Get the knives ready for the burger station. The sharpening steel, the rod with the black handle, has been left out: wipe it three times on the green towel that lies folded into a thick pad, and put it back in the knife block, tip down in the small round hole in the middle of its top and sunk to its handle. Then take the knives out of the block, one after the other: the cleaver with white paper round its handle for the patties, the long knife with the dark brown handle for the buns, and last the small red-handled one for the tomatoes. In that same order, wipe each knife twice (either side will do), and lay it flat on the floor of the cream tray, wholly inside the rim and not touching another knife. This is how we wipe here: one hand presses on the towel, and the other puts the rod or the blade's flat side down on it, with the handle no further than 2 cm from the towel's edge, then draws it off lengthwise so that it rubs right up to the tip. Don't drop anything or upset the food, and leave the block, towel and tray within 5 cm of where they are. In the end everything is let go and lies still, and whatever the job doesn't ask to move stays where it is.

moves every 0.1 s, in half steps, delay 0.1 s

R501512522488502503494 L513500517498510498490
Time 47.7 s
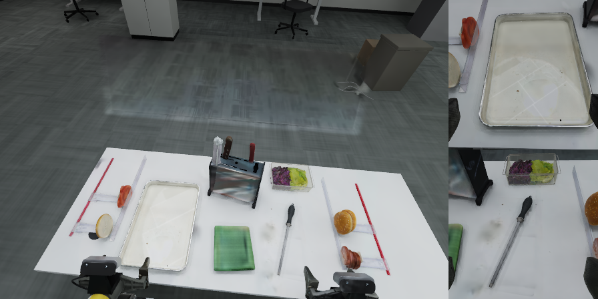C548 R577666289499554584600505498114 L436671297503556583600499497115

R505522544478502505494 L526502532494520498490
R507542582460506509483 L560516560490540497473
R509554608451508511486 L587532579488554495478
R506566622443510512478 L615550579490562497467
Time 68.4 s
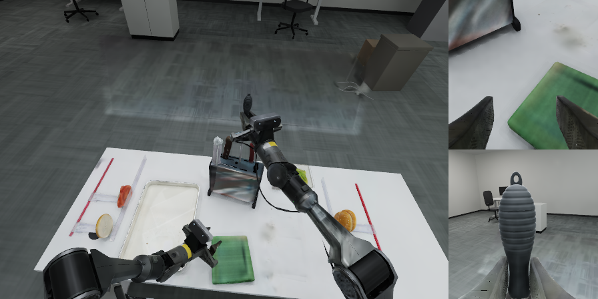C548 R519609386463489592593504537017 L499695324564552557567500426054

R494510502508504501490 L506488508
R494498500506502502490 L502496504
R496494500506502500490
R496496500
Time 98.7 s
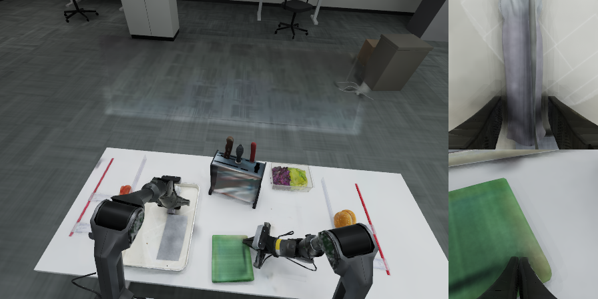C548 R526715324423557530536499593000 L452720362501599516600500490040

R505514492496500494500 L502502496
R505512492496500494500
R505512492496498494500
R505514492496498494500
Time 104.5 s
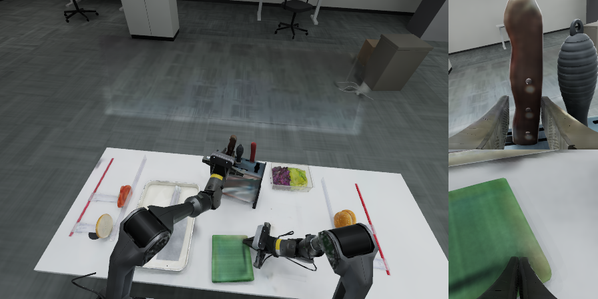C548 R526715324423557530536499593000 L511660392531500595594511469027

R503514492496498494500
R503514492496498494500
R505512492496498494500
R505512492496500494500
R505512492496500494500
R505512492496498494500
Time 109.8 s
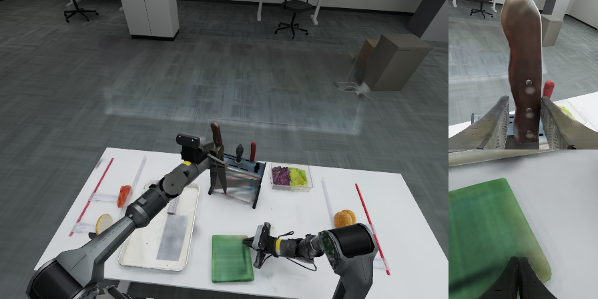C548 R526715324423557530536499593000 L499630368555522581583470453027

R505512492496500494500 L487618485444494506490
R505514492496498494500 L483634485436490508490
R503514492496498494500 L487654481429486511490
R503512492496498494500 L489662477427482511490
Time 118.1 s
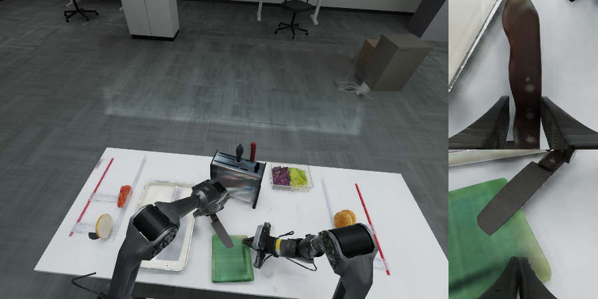C548 R526715324423557530536499593000 L490713356491598515583499556027

R505512492498498494500 L392484567512476505490
R503512492496498494500 L386488563510476505490
R503512492496498494500 L382488562510476505490
R505512492496500494500 L389490557510478505490
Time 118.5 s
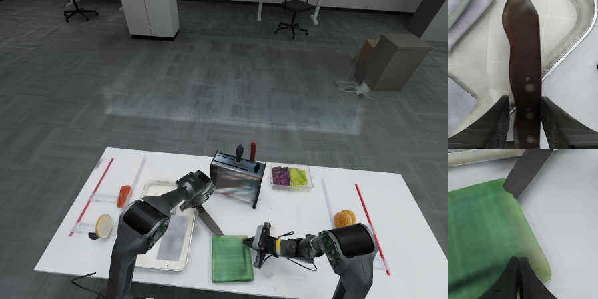C548 R526715324423557530536499593000 L475712363486598515574501567027

R505512492496500494500 L397490551510480505490
R503512492496498494500 L434484536504490496490
R503512492496498494500 L465480524495496488490
R505512492496500494500 L489478515491502485490
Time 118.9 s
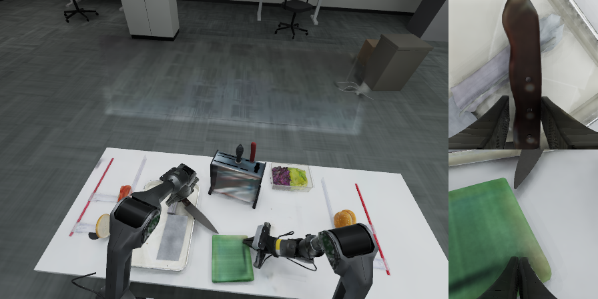C548 R526715324423557530536499593000 L460712368483598513565501576027

R505512492496498494500 L503474512489504481490
R503512492496498494500 L503482510493504486490
R503512492496500494500 L501488510498504494490
R505512492498498494500 L501492510
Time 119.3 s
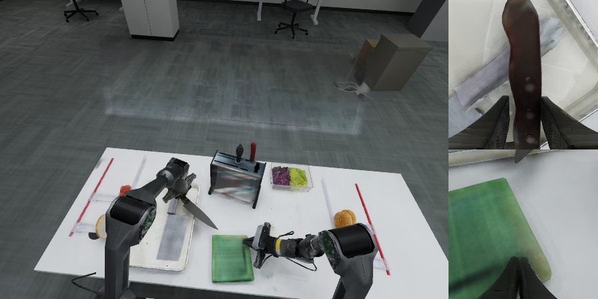C548 R526715324423557530536499593000 L460710369493599507566500575027

R503512492498498494500 L499492512
R503512492496498494500 L499492512
R503512492496498494500 L499490512
R503512492496498494500 L499492510
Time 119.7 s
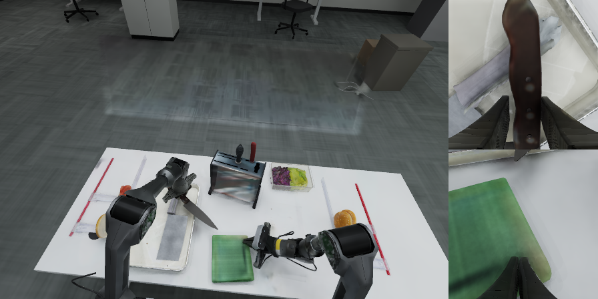C548 R526715324423557530536499593000 L460709369493599507566499575027

R505512492496500494500 L497494508
R503512492498498494500 L496498504
R503512492496498494500
R503512492496498494500
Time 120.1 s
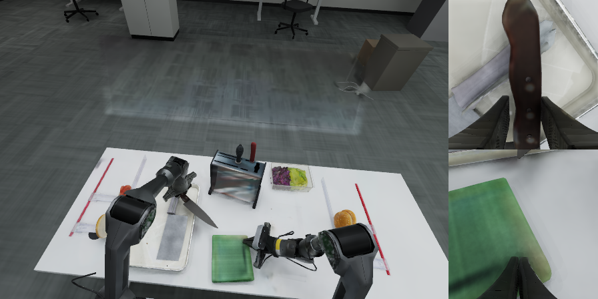C548 R526715324423557530536499593000 L460709370493599508566499575027

R503512492496498494500
R503512492498498494500
R505512492498498494500 L490490495500510500490
R503512492496498494500 L481478489502520500490
R503512492496498494500 L465480482502538500490
R505512492496500494500 L457482479502552500490
R503512492496498494500 L446496477500562500490
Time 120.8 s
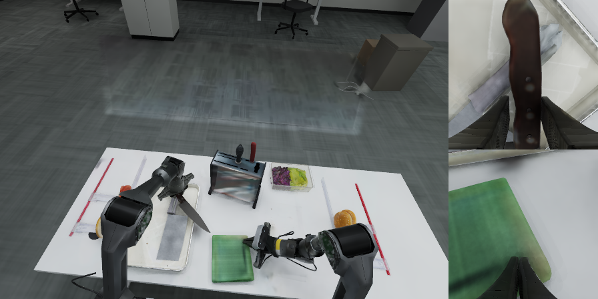C548 R526715324423557530536499593000 L454707368493599508578501562027

R503512492496498494500 L443506480500566500490
R503512492496500494500 L436510478500566500490
R505512492498498494500 L434508476502568500490
R505512492498498494500 L445518481504566500490
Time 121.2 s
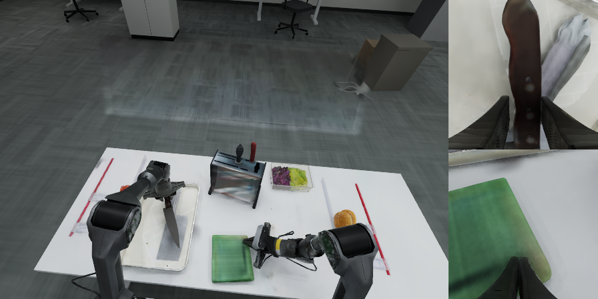C548 R526715324423557530536499593000 L443709364495600507596502530027

R503512492496498494500 L457530485506566500490
R503512492496498494500 L480548493506552500490
R503512492496500494500 L494562500508540499490
R505512492496498494500 L504560504506520498490
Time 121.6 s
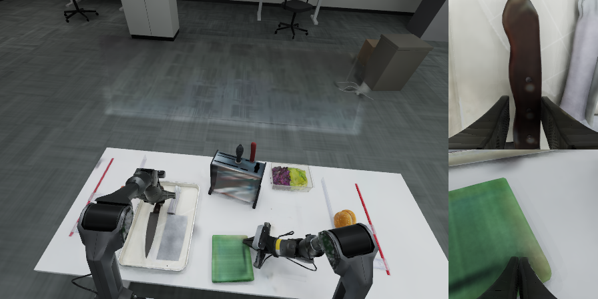C548 R526715324423557530536499593000 L437713362498599510600502500027

R505512492496498494500 L506556502504508498490
R503512492496498494500 L504534500
R503512492498498494500 L504518500
R503512492498498494500 L506508500500498498515
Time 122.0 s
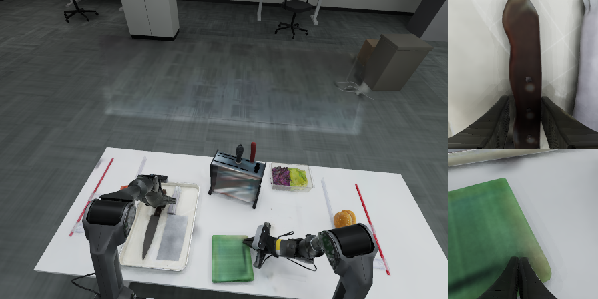C548 R526715324423557530536499593000 L437721362499599512600502493027

R503512492496498494500 L506506498500498498515
R503512492496498494500 L506506498500498498512
R505512492496500494500 L506506498
R505512492496498494500 L506506498
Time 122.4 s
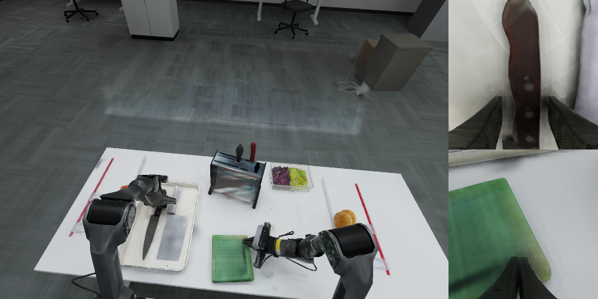C548 R526715324423557530536499593000 L437721363499599512600502493039

R503512492496498494500 L504506498
R503512492496500494500 L502506496
R503512492498498494500 L502504496
R503512492498498494500 L502502496
